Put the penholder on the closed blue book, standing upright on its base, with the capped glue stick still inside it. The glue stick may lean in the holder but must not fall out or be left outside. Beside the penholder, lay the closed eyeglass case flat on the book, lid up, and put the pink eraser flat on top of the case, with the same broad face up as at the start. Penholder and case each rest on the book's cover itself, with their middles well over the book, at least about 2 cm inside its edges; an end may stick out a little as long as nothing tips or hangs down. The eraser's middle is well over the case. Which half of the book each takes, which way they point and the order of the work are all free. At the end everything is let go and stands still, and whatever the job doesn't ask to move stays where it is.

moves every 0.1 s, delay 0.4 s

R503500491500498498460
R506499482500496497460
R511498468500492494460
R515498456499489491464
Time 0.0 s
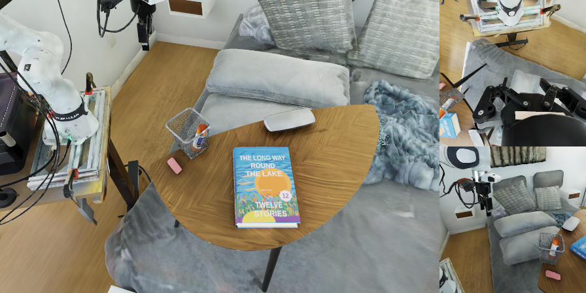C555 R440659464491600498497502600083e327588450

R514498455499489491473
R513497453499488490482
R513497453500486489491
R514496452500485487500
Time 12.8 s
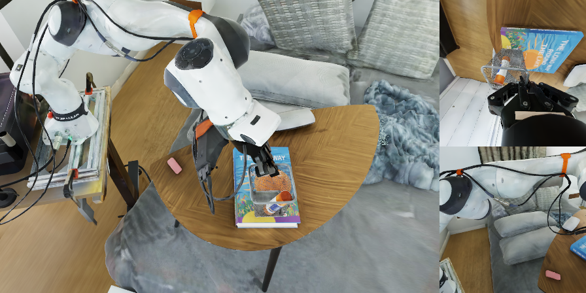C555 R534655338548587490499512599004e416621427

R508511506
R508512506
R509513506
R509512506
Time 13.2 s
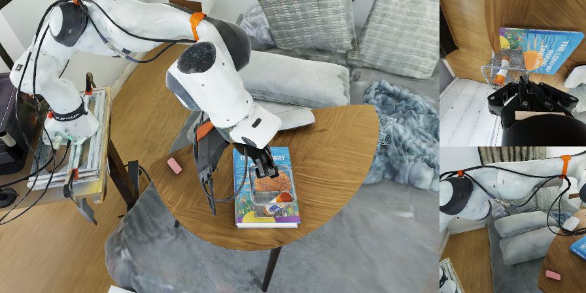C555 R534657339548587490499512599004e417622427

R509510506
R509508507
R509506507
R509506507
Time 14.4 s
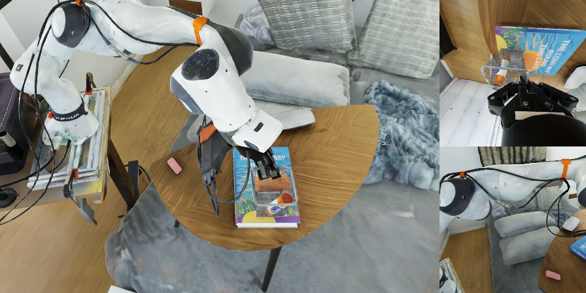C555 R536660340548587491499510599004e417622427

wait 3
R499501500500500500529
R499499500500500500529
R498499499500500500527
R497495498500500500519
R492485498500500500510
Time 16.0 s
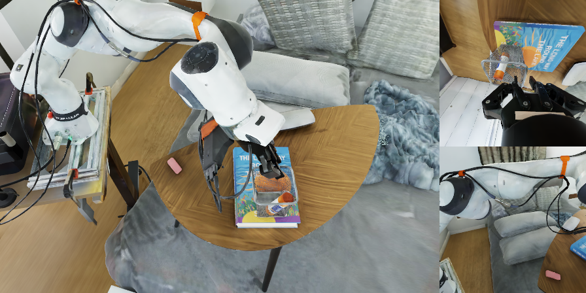C555 R537655343550586492498511599033e417621428

R496498549502496507500
R496499548502495506500
R496500548502495506500
R496502548502494506500
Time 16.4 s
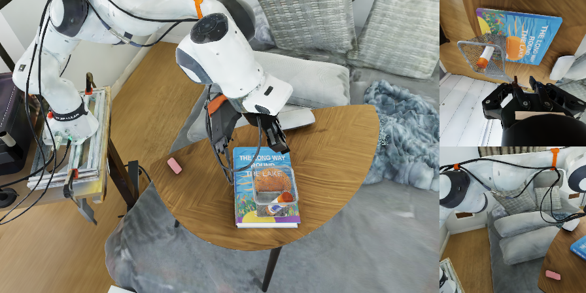C555 R541651357550586495493510599033e416618435

R496506547502494506500
R496510546502494506500
R496513545501495506500
R495517543501495506500
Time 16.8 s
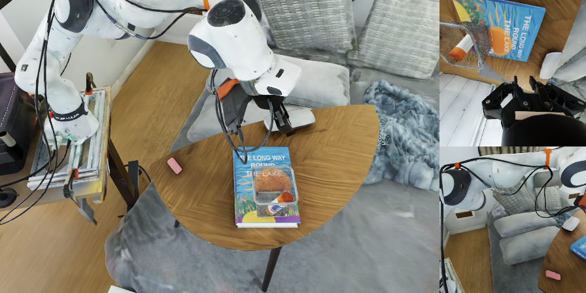C555 R546653371547588498487509599033e417617439

R496520540501495506500
R496521536500496505500
R494516524500497504500
R494515517499498503500
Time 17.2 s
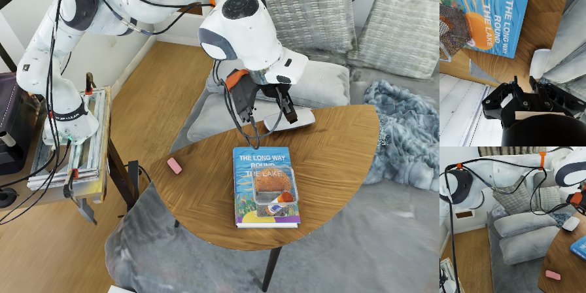C555 R550657385545589502481507598033e418618444

R494513512498498503500
R494513509497499502500
R495512508497499502500
R494510507497499502500
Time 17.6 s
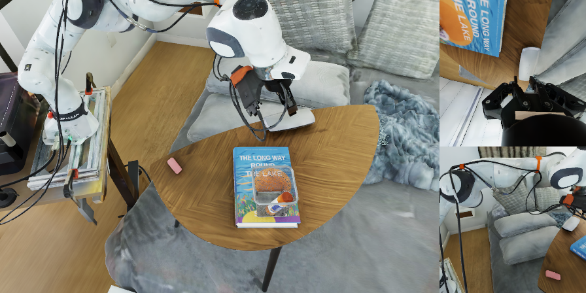C555 R552664397541591507475504597033e419618447

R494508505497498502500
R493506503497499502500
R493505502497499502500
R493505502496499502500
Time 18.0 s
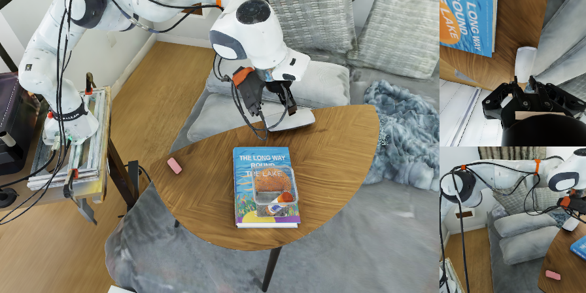C555 R553668401540591508474503597033e419619449

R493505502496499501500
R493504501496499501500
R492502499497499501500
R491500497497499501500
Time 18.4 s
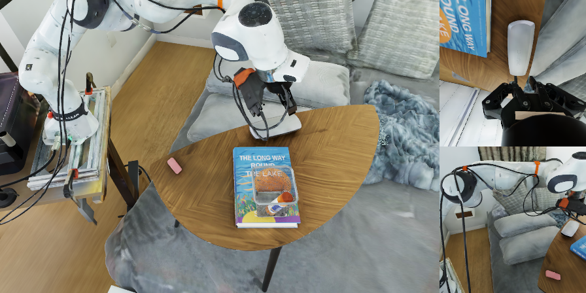C555 R554671404539591509473502596033e419620450

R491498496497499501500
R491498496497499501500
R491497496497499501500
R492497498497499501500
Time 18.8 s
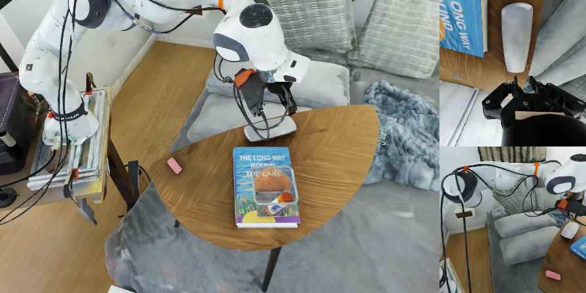C555 R554672405539591509473502596033e420620451

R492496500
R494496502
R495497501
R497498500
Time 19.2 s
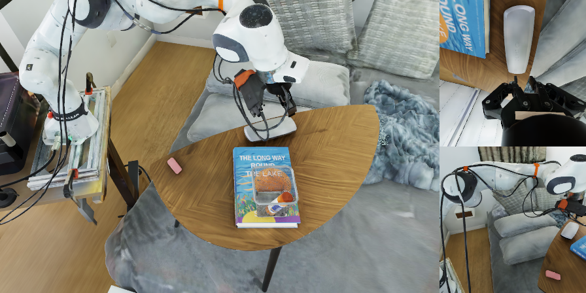C555 R554673404539592507473504596033e419620451

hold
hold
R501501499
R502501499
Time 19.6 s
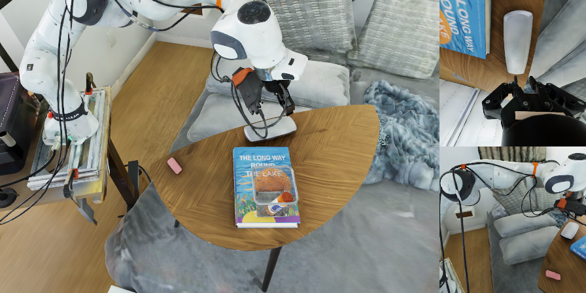C555 R552672404539592506472505596033e418618452

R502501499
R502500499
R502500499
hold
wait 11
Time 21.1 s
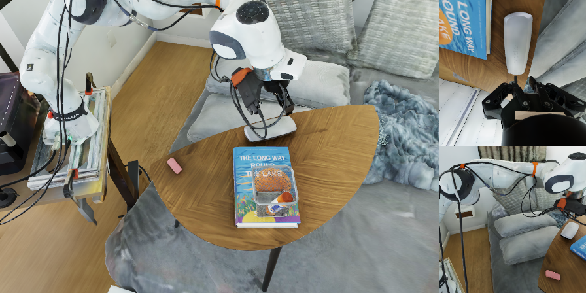C555 R552672404539592506472505596033e418617452

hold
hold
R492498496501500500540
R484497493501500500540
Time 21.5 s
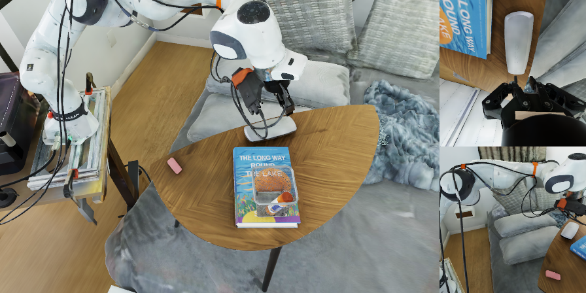C555 R552672404539592506472506596033e418618452

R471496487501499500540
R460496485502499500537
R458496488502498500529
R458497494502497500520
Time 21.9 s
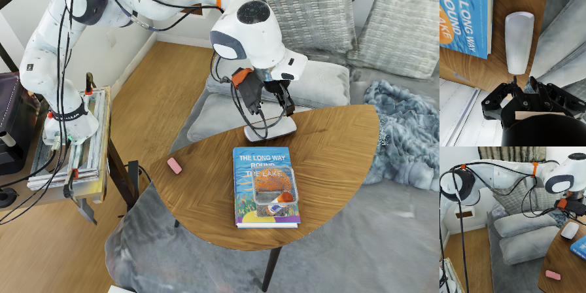C555 R552672403539592505472506596041e418617452

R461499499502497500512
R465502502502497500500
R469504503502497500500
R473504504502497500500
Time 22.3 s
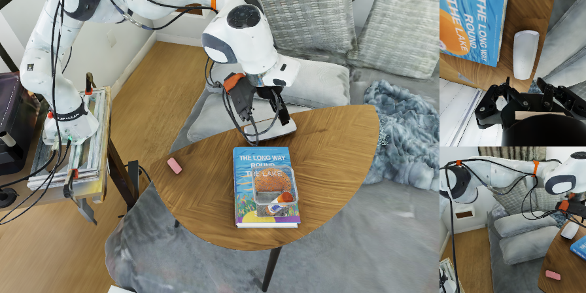C555 R545670396538592504474507596075e415614452

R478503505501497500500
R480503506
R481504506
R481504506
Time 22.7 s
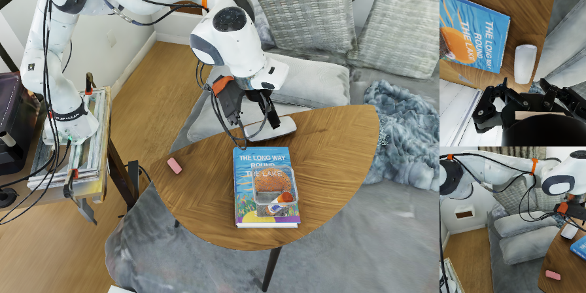C555 R538670393538592505473506596083e411609452

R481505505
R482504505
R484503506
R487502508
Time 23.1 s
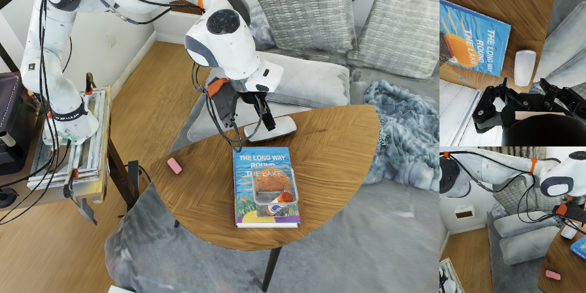C555 R535671392538592505472506596083e409607453

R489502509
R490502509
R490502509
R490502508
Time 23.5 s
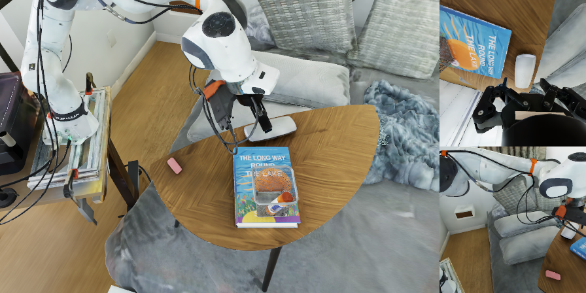C555 R533671391538592505473506596083e407606453

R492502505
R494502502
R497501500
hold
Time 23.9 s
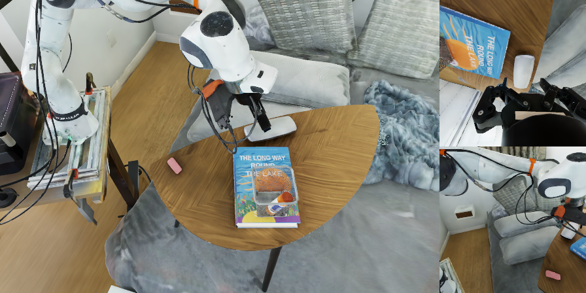C555 R532671392538592506471506596083e406605453

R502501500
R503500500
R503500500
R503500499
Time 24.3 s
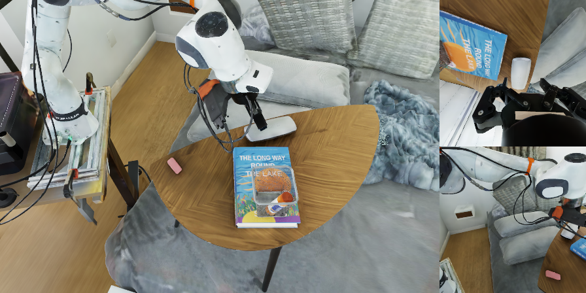C555 R530672393538592507470505595083e404603454

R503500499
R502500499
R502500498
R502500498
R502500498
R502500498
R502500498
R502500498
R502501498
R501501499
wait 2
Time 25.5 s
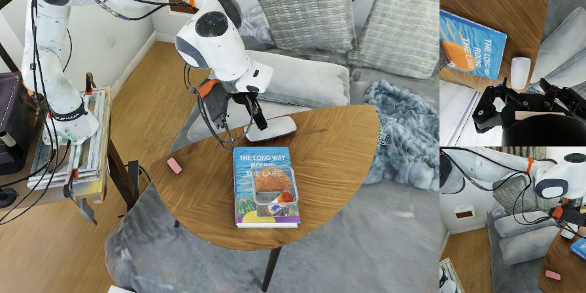C555 R530671393538592507470505595083e404603454

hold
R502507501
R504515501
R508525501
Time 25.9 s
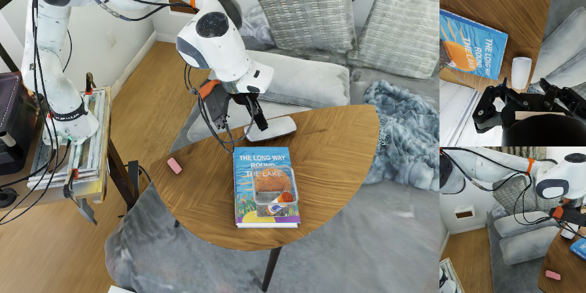C555 R531672393538592507470506595083e405603453

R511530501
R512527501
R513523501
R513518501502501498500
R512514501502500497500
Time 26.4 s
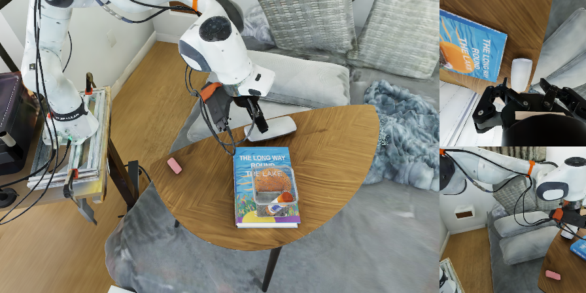C555 R531676393537593506470505595083e406604453

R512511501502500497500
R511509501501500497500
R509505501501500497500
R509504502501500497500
